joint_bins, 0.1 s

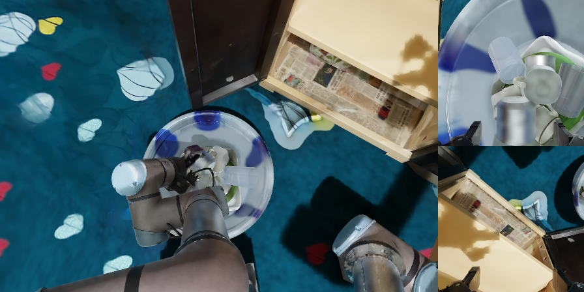R joints 45 -126 110 -93 -70 -42, 376 -274 622, 47 3 -88, -2 100 3, 88. L joints 95 -73 144 -171 -117 -39, 385 270 188, 19 -43 -88, -63 63 -45, 87. Camera 209 219 1101, 24 -4 -97, -14 -99 0

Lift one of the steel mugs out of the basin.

128 128 128 128 128 128 255 126 136 126 122 129 126 254
